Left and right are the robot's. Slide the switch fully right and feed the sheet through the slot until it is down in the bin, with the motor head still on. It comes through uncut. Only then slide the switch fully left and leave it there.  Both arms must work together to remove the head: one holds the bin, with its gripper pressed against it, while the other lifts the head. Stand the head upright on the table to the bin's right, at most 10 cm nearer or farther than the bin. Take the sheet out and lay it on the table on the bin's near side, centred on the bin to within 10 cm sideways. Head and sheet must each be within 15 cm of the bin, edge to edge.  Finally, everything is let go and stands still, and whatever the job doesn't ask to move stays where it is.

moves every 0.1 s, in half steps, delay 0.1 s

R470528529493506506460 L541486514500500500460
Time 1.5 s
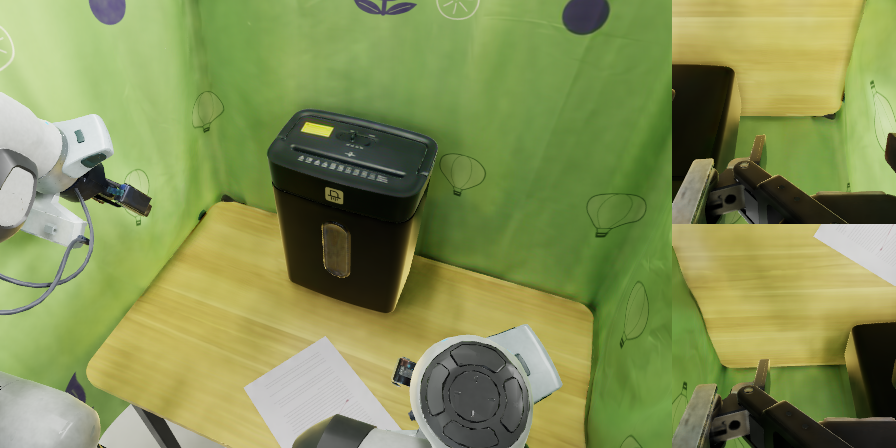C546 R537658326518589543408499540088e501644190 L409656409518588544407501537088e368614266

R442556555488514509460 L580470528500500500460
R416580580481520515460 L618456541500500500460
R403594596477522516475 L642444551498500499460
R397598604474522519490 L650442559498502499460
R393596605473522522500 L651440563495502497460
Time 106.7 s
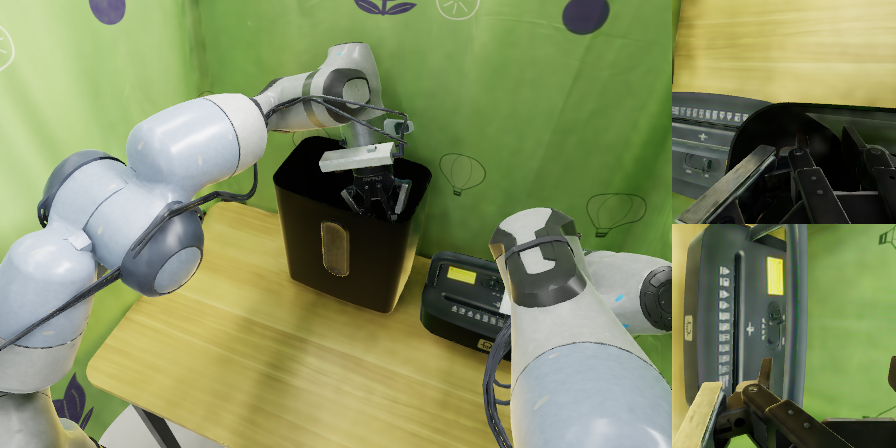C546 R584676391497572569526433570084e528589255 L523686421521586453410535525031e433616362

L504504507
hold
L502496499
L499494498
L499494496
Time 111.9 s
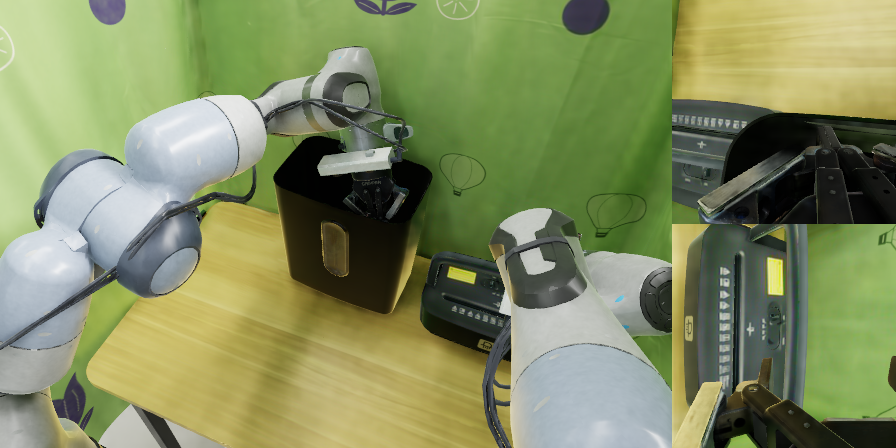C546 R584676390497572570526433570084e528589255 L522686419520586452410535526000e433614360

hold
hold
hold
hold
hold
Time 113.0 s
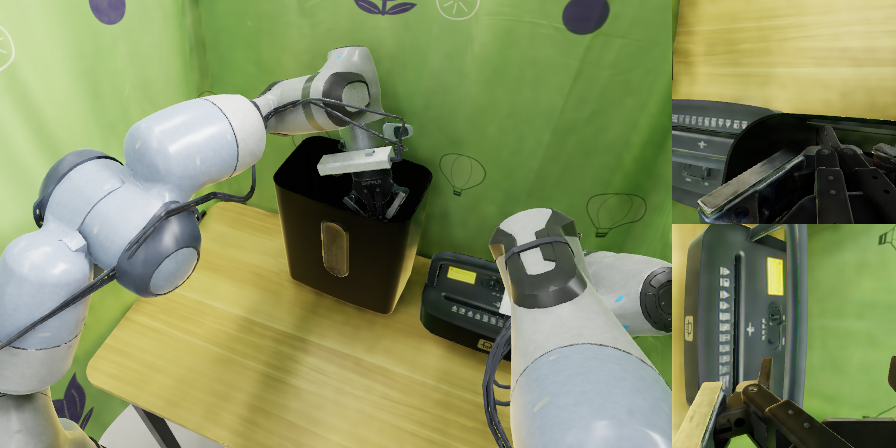C546 R584676390497572570526433570084e528589255 L522686419520586453410535526000e432614360

L500502515502502501531
L501502512503504503531
L502502508506506507531
L505500505506506507518
L507498502506508509506
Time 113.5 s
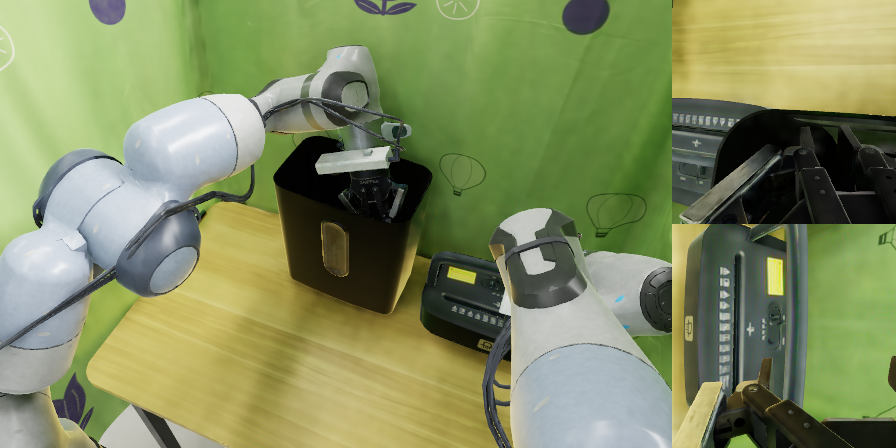C546 R584676390497572570526433570084e528589255 L521687420518587454410533528032e432614360

L508498500506508509500
L508498500504506507500
L508498500502504506500
L509498502
L509500502
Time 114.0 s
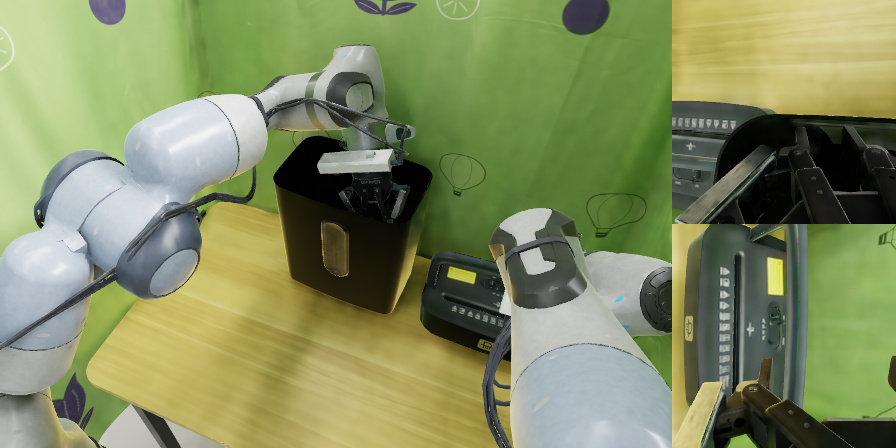C546 R584676390497572570526433570084e528589255 L520686420515589456410531531031e433614360

L509500502
L509500504
L509500504
L509500504
L507500504
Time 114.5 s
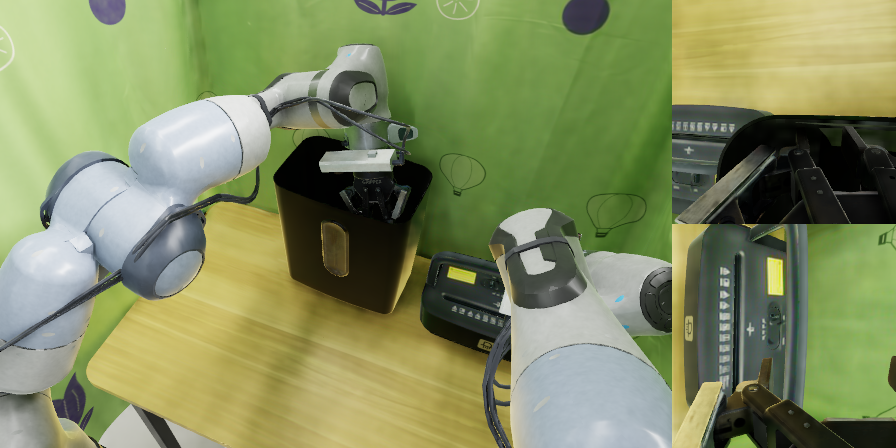C546 R584676390497572570526433570084e528589255 L521686420512588455410529533031e434615361

L505500505
L503498503
L501498502
hold
hold
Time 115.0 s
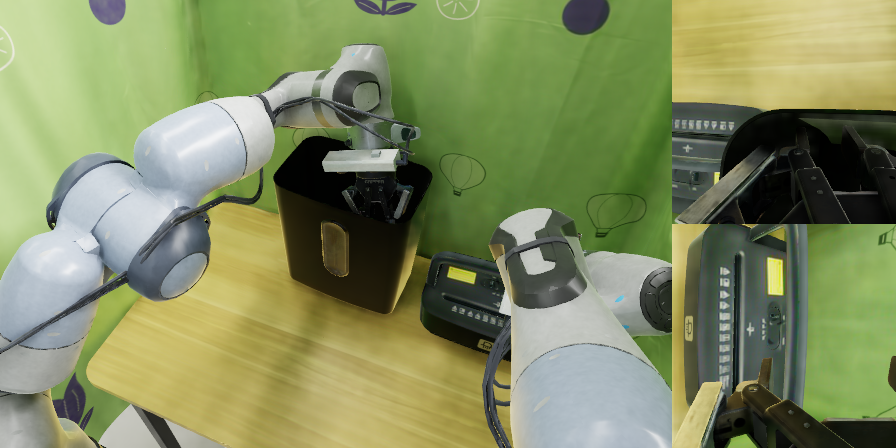C546 R584676390497572570526433570084e528589255 L521687420512589456410528532031e435616361

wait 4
L503498497
L507498496
L507498496
L507498496
L506498498
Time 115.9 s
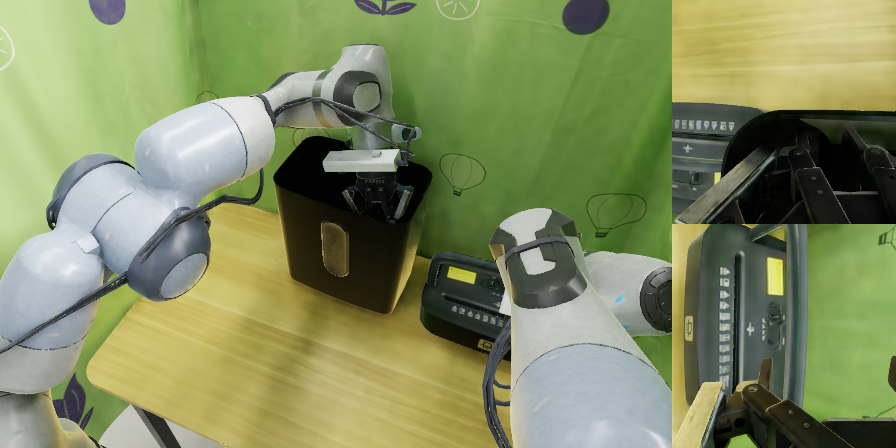C546 R584676390497572570526433570084e528589255 L522687420512589456410528533031e435616361

L504498501
hold
hold
hold
hold
hold
